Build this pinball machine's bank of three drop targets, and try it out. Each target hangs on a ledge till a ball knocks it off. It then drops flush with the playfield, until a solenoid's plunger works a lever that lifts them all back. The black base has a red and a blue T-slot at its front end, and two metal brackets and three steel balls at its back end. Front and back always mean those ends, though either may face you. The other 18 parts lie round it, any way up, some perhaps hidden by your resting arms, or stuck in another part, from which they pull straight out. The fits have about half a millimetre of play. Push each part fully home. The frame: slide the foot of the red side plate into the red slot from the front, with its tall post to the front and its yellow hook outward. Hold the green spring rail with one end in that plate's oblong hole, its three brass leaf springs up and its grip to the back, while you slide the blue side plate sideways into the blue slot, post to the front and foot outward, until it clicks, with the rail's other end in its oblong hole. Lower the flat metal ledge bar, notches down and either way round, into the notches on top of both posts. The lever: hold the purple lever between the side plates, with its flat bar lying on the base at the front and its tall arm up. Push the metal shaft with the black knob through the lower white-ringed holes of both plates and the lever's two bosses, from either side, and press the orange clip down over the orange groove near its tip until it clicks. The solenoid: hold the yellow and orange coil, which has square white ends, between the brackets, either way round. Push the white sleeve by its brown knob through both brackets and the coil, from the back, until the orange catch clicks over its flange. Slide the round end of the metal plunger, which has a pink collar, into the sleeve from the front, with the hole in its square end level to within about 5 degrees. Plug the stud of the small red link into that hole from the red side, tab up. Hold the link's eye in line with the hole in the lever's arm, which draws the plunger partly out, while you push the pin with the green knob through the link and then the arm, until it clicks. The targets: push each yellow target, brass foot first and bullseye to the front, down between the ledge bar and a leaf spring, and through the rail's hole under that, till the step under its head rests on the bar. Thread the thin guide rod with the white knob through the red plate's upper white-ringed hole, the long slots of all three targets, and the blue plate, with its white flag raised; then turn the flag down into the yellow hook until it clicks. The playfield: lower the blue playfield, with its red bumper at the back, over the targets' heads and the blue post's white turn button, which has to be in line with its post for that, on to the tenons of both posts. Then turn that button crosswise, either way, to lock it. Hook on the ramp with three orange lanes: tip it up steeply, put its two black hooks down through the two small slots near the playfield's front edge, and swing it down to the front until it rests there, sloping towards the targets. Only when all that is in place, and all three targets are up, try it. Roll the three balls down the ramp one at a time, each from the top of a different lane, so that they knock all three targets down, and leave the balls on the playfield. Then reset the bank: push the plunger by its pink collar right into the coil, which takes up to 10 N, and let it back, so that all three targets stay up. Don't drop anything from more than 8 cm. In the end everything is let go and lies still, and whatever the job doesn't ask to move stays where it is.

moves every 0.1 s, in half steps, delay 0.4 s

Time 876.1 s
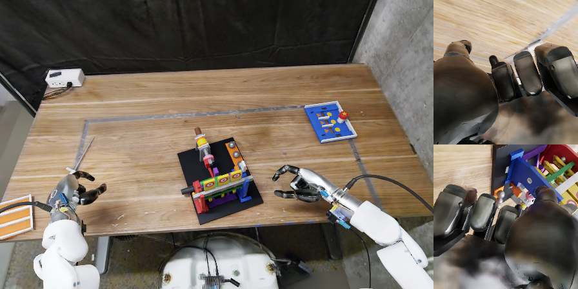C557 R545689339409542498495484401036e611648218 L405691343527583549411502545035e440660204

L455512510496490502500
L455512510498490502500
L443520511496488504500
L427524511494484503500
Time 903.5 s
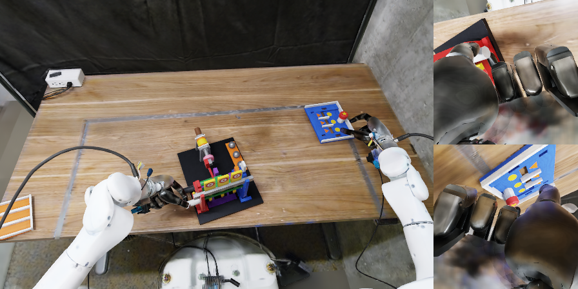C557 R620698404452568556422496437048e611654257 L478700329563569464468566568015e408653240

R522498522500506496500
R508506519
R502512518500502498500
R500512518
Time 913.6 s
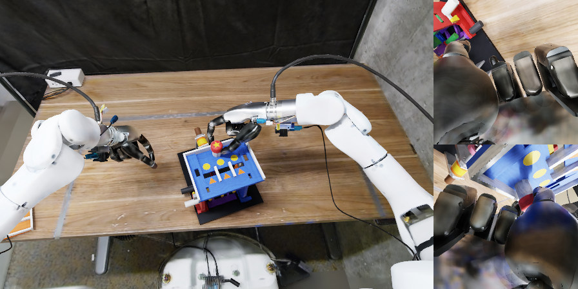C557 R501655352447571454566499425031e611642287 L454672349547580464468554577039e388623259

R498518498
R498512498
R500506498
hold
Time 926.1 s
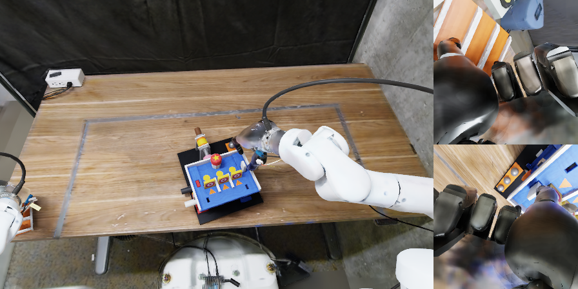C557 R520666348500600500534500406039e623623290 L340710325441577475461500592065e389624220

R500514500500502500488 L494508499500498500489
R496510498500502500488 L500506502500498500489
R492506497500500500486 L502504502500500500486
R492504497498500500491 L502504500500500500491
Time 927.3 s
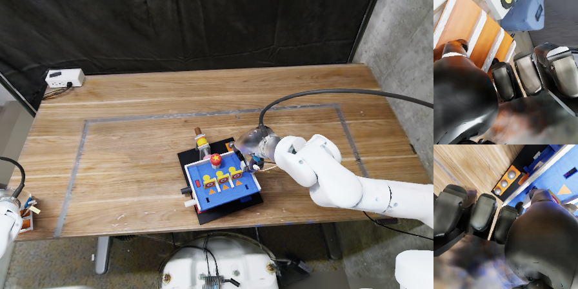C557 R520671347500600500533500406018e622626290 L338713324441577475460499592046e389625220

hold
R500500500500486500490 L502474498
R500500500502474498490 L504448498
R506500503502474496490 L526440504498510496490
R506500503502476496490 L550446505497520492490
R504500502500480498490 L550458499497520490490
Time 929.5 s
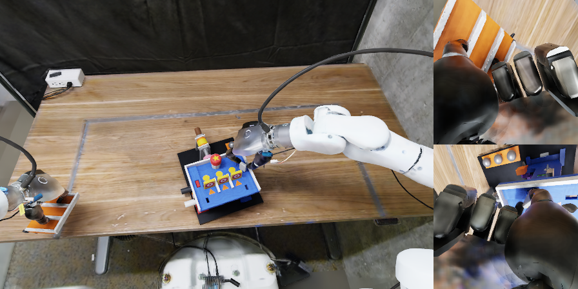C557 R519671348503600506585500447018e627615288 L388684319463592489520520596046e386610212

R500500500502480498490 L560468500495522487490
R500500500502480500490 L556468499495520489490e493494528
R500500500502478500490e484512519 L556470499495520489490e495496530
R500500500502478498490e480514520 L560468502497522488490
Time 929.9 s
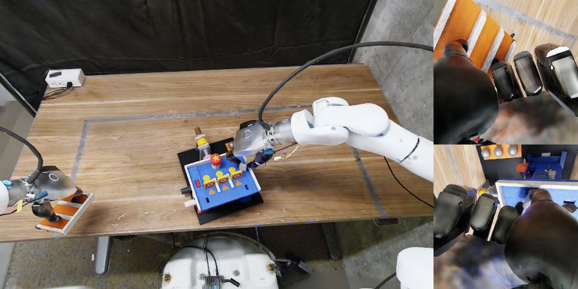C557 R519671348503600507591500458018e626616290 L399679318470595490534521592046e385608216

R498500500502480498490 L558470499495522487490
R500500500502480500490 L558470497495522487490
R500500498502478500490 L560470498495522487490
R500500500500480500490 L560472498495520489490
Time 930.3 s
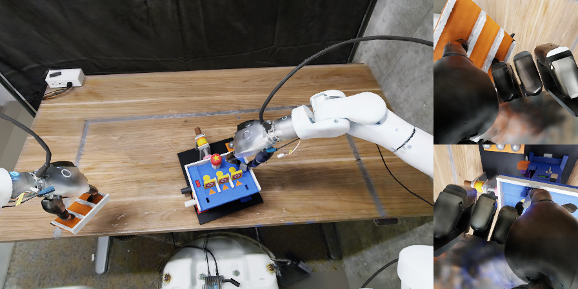C557 R519671348502600509596500474018e622617295 L414672316479597490551520584046e383604222

R498500500500478498490 L560472498495520489490e498488542
R498500498502478498490 L563472496493522487490e500486546
R498500498502478500490 L558474499495522487490
R500500498502478500490 L558472499495522489490
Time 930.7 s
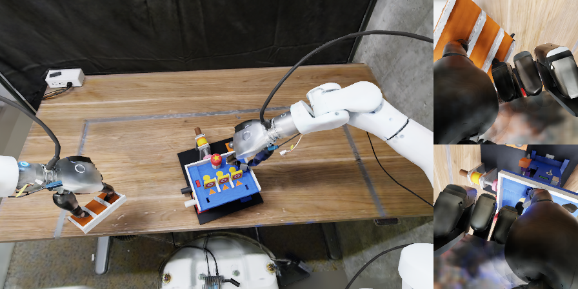C557 R519671348501600510599500488018e619618299 L427666315486598489565518574046e382600230

R500500498502478500490 L560472498495522489490
R498500498502480500490 L558472499497522490490
R498500498502480500490e483480527 L564470500495522487490
R498500498502478500490e483474527 L568468498495524486490
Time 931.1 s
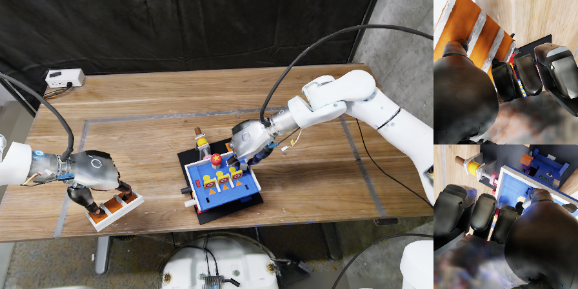C557 R519671348499599511600500503018e614618304 L439660314494599485577514563046e382599239

R502500498500478498490 L568466498495524486490e506556565
R500498498500488498490 L548474500497516492490e508560547
R500498498502488500490 L542482504501514492490
R502500498502484500490e501454516 L536482501499512492490
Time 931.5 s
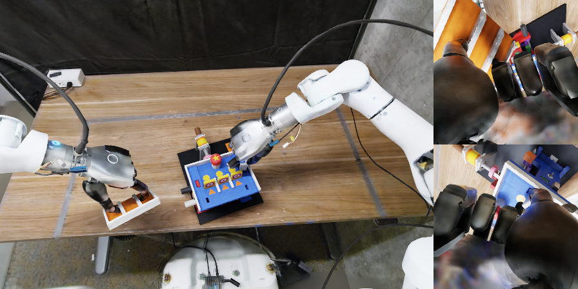C557 R519671348497599513599501516018e611616308 L449656313499598483584510553046e382602247

R502500498500484500490e498450518 L536482499499512492490
R504500498500488498490 L528484501499510494490
R504498498500492498490 L518490500498506496490
L514492501498504498490
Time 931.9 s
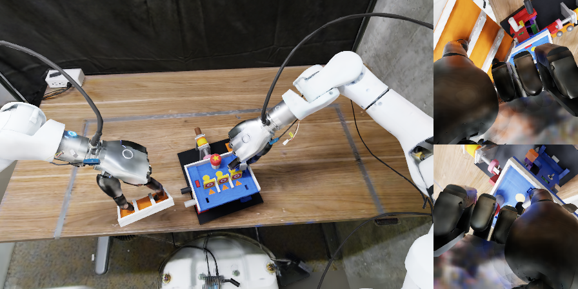C557 R519671348495599513596501527017e609611312 L459652312504598479591505542046e383610255

L514492501498504498490
Re510468501 L514492501
Re512462501 L514492501500504498490
R504500498 L514492499500506496490
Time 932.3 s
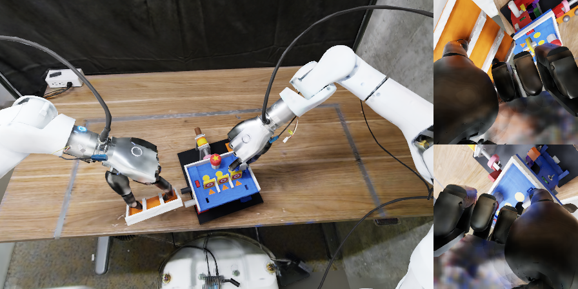C557 R519671348495599513595500531017e608606314 L463650312506597478592503538046e385613259

L514492499498504496490
L508496501
Re508468501 L502498502
Re508470501
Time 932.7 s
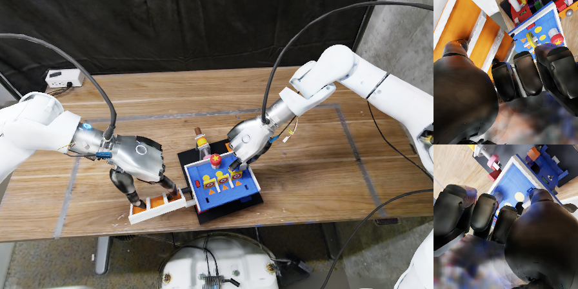C557 R519671348496599513595500532017e609603315 L466649311507597477594501535046e386614262

hold
hold
hold
R500502500500500500514
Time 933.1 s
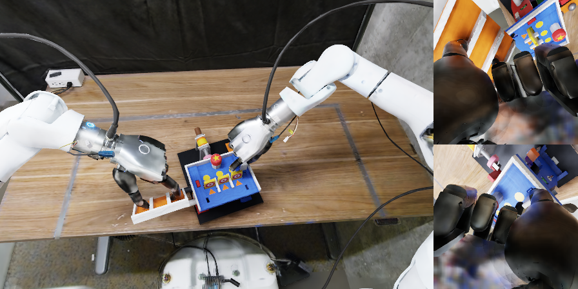C557 R519671348496599513595500532017e610601315 L467648311508597476594501535046e386615263

R500502500500500500508
R500502500500500502517
R498502504500502502512e504484498
R499502506502502500505e504484500
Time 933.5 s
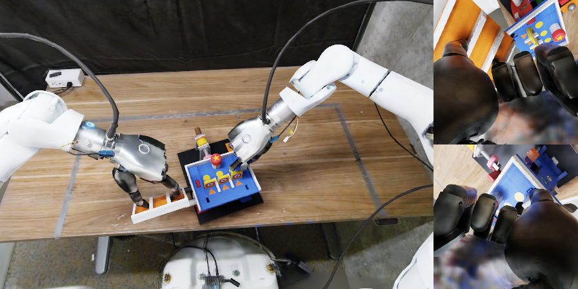C557 R519671348496599513595500532018e610600315 L466648311508597477594501535046e386615263

hold
hold
hold
R499496506500500500511
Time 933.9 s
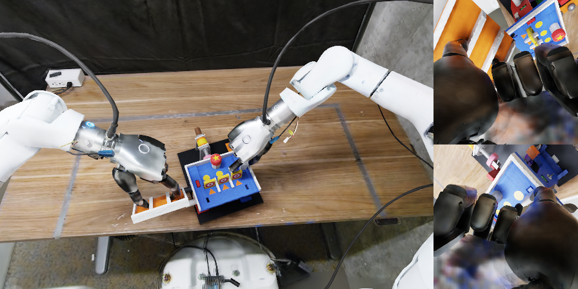C557 R519671348495599513595500532032e610599315 L466648311508597477594501535046e386615263

R501490510500500500511
R499492508500500500505
R498496502e498484504
Re500486502
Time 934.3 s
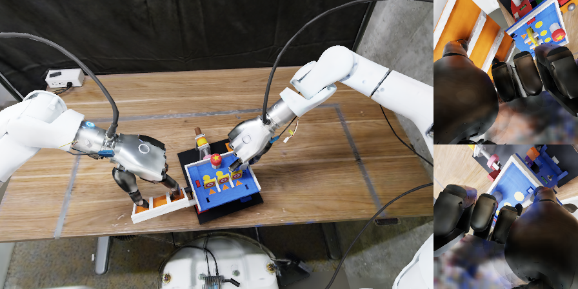C557 R519671348495599513595500532039e610597315 L466648311508597477594501535046e386615263

hold
hold
hold
hold
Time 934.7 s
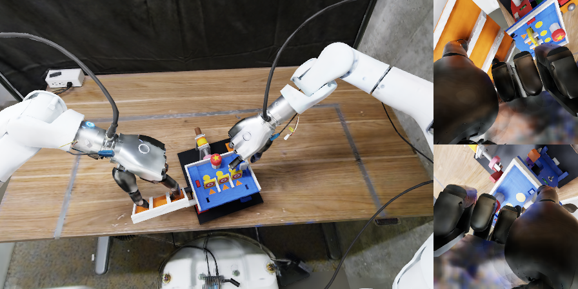C557 R519670349495599513595500532041e610596315 L466648311508597477594501535046e386615263

R500472496
R503442492
R508444501495508506500
R515462509489518509500
R523490516483526510500e526480478 L523492510494502497490
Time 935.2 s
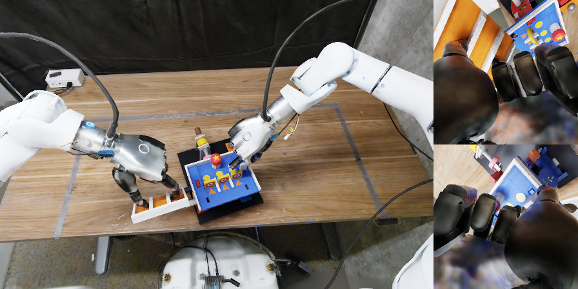C557 R519668348495599513595500532041e611595315 L466648311508597477594501535046e386615263

R522506518481530512500e526488478 L546484520486502495490e516502548
R525514516483528508500 L564482526483500492490e522502562
R521514514485524509500 L566486528482500494490
R517512510485520509500 L566488526482502494490
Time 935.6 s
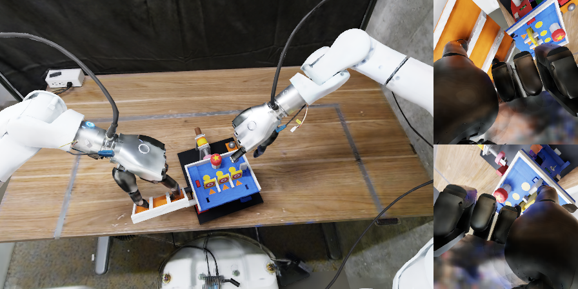C557 R520660349490599506597509522041e614592312 L467648312508596475594501535046e387615265

R517514510485520509500 L566496526483502492490
R515512509485520509500 L568506528481502492490e537502560
R515512509485520509500 L570510529481502492490e539496560
R510510505491512505500 L541508518488500497490
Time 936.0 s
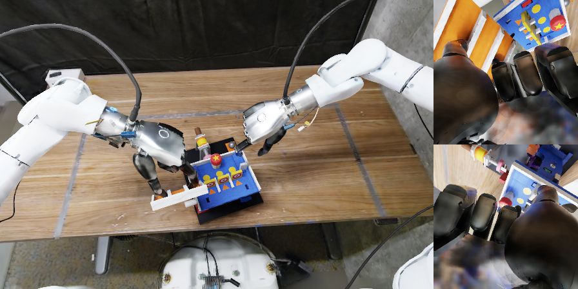C557 R524662352483599497599517503041e618592309 L480645317512592463594502534046e393617276

R512510505491512505500e507496493 L541514516488500497490
R511508507487516507500e509498489 L554522523484500495490
R519512512487520507500 L564528522480502494490e552510549
R519512514485524511500 L558538523482502494490e552506545
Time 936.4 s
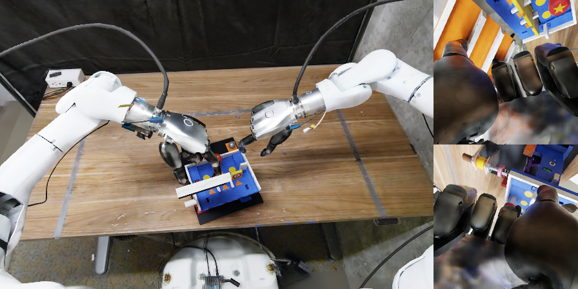C557 R527663354477597491597522490041e620593306 L492646322516586452594501534046e400620287

R521516512481528512500 L550544523484500497490
R515516507485518507500 L533530511490500497490
R517516508485518507500 L516528505
R515512511483524510500 L506536505
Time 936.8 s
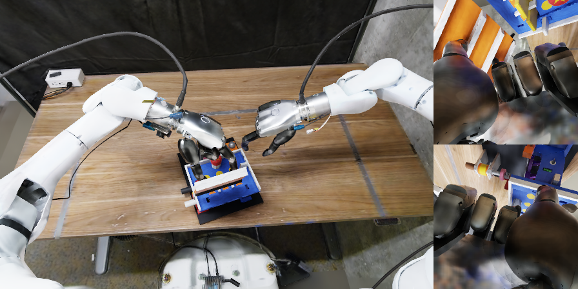C557 R529664356467593486592528472041e622595303 L503652328520579442594501534046e409622294

R517516508487518507500 L504528500e507496507
R518518506485518507500 L504510498e499488508
R517512512481526512500
R517514508487518507500
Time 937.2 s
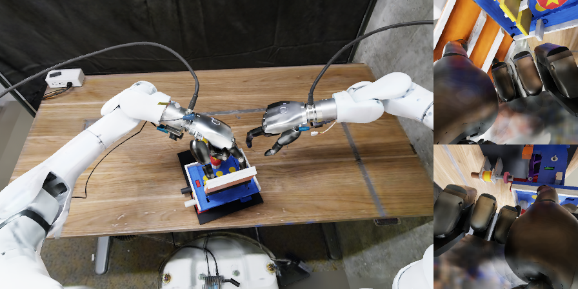C557 R532666358459589481585530457041e625597300 L506659329521577440594501534046e414624298

R516518503489514505500
R511510507487518509500
R515514507487518509500
R510512501492510503500
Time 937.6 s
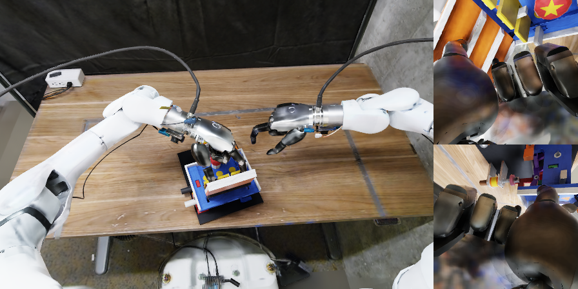C557 R535668360452585479577530444041e626599297 L507660329520577440594502533046e415623298

R508508503492510503500
R508506505489514507500 Le497488506
R512512505487516507500 Le497488506
R512512503489514505500
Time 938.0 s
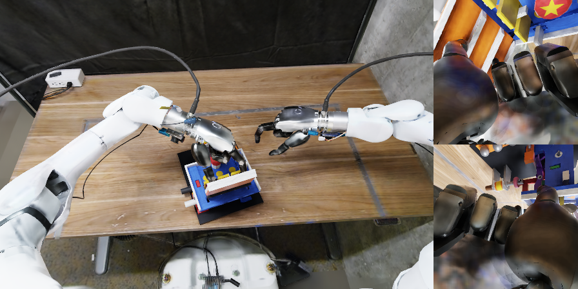C557 R536670361446581479570529435042e628600294 L507659329520577440594501533046e415623298

R506508501496508502500
R502504498
hold
hold
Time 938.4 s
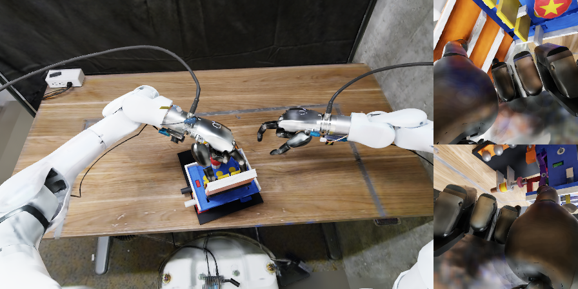C557 R538670363440577479561527426042e629600292 L507659329520577440594501533046e414622299

hold
hold
L500502500498498500490
L502506498
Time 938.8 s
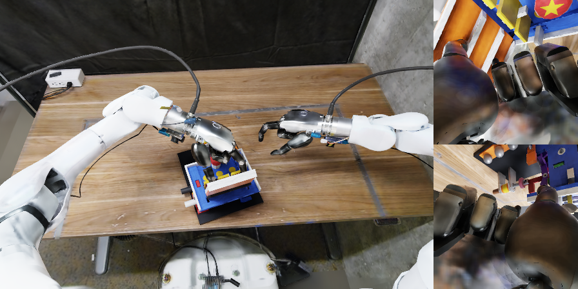C557 R538671363440577479560527425042e629601291 L507659329520577440594501533046e414622299

L502510496
L500510496
L500510498
L502510500
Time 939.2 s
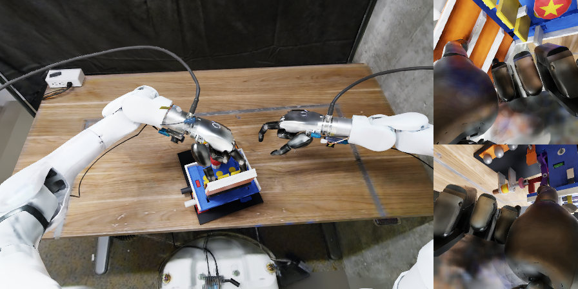C557 R538671363440577479560527425042e629601291 L507660329521577439594501534046e414622299

L502512498
L502512498
L502512498
L502512498
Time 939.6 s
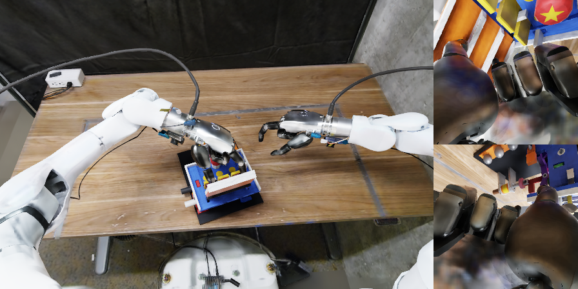C557 R538671363440577479560527425042e629601291 L507661329521577439594501534046e414623298

L500512498
L500500500500500500490
hold
hold
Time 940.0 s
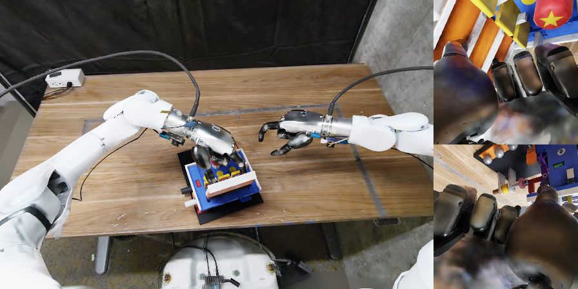C557 R538671363440577479560527425042e629601291 L507662329522576439594500534046e415623298

hold
L500502498
L502504496
L502506496
L502504498
L502504500
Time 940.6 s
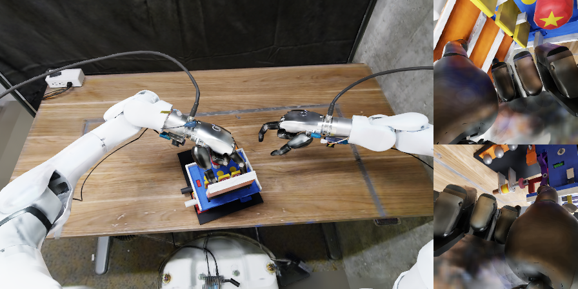C557 R538671363440577479560527425042e629601291 L507663329522576439594500534046e415624298

L502504500
hold
hold
hold
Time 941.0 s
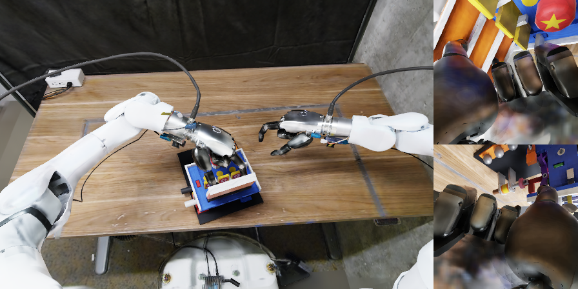C557 R538671363440577479560527425042e629601291 L507663329522576439594501534046e415624298

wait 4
L503504492512500505490
L505504484525500510490
L504504482531500513490
L504504480533500513490
L506504480533498511490
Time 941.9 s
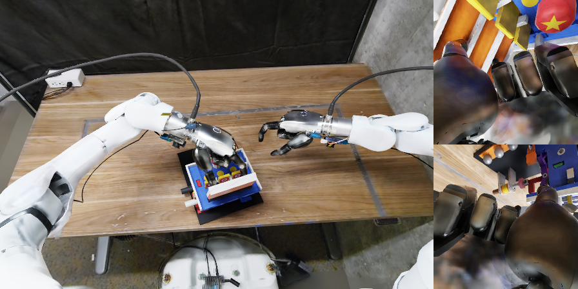C557 R538671363440577479560527425042e629601291 L508664328521579442594500534046e413624297

L504506480531498511490
L504508482531500511490
L504508482531500513490
L504508482531500513490
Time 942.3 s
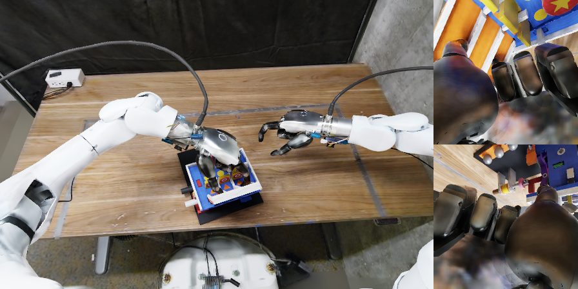C557 R538671363440577479560527425042e629601291 L509665325514592463594500534046e406622292

L503510484533500511490
L503510484533500511490
L503510484531498511490
L503510486527498511490
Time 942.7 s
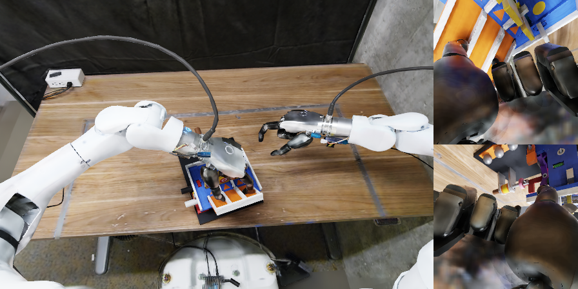C557 R538671363440577479560527425042e629601291 L510667322505599485594500534046e401622286

L501510486525500510490
L501508488519500508490
L501508490519500508490
L501510490523500508490
